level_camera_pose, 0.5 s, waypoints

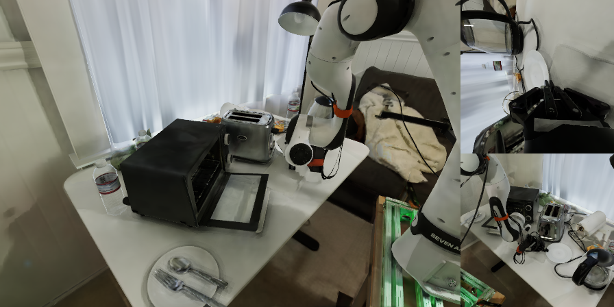R 293 545 891, 19 52 83, -11 86 -51, 6. Camera 563, 1 52 85, 100 -2 0
R573636473519552583489586449006

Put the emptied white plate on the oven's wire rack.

R574628472520546586490589455000
